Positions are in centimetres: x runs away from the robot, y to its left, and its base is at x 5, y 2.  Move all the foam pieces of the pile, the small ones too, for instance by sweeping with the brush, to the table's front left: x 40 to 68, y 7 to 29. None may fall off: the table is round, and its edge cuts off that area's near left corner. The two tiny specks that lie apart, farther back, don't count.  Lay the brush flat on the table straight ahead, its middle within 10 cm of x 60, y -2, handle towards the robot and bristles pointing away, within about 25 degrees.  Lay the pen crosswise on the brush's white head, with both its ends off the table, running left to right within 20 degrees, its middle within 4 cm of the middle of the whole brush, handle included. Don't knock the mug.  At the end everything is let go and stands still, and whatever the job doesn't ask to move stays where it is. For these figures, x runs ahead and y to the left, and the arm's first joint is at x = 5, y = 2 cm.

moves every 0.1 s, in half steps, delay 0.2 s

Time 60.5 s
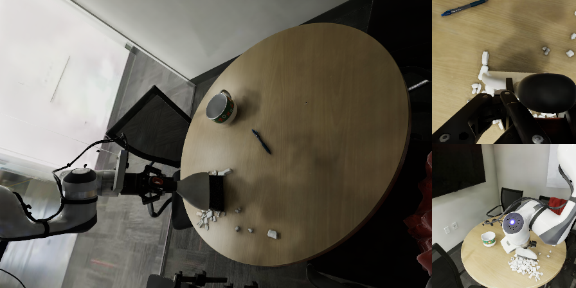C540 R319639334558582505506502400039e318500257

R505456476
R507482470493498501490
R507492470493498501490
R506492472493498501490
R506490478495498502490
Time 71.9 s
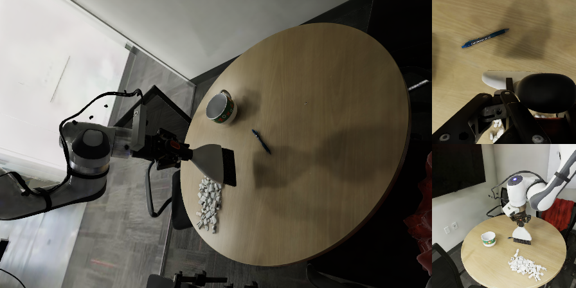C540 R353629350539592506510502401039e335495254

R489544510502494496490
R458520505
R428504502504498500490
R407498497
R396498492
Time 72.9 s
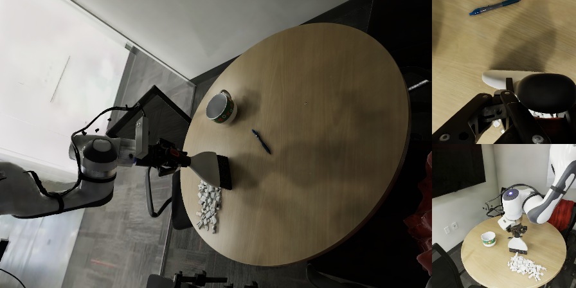C540 R337639352537592509517503401039e331500260

R500402491
R500410491
R501430487
R503460484
R505482480494498499490
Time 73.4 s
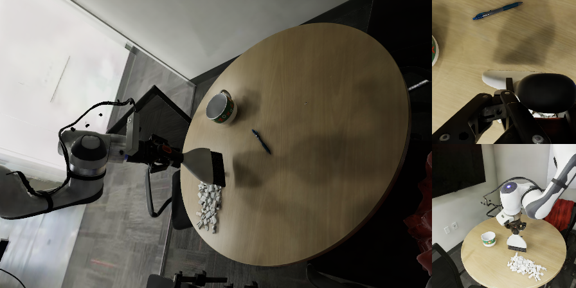C540 R336631353537592509514504401039e331498257

R506492478494498499490
R506492478494498499490
R504490482
R500490487
R500490491
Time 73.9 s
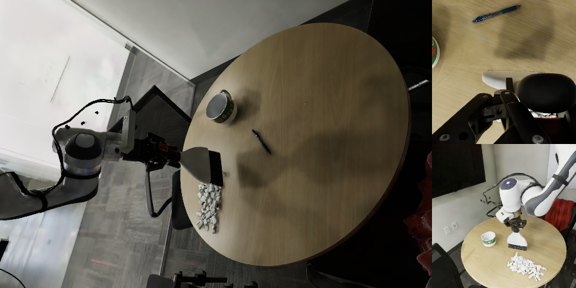C540 R336628353538592508514503401039e331497255

R500492496
R501496498
hold
hold
hold
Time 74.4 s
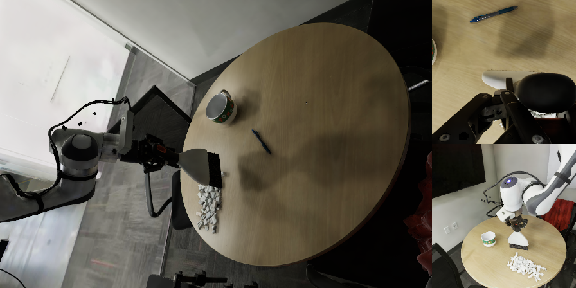C540 R336627351538592507515502401039e331495254

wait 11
R506502505501506503490
R514502508500512504490
R536502517500532509490
R555502523500550513490
R583504525502574521490
R604508523504592526490
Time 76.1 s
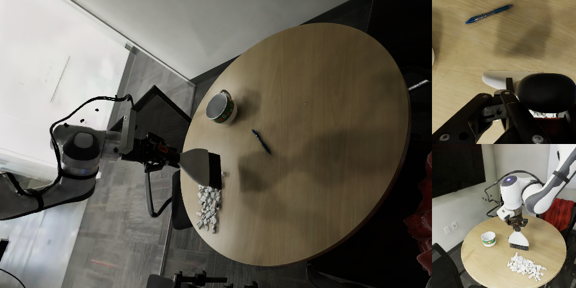C540 R338627351535594504506502400039e333496254

R611514511509606528490
R613516499512614527490
R597520481517616525490
R580520469520618524490
R558522460527618519490
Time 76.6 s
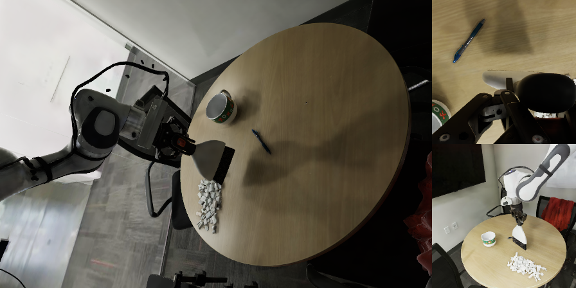C540 R357628351514599492450500414039e341498257

R541524448530618516490
R519522438534618511490
R502518433536620508490
R484512438534612502490
R472508445531602499490
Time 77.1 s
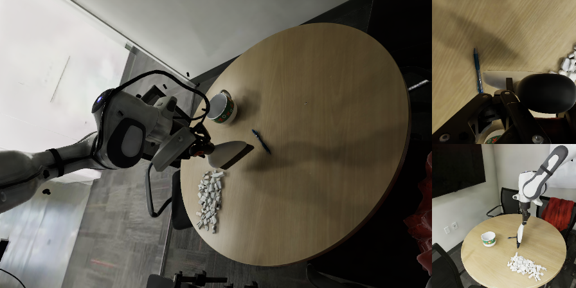C540 R368635346498600504405499470039e346497254

R462508449526582496490
R456510451521568497490
R459514435514546498490
R464518420510528498490
R469516409507516499490
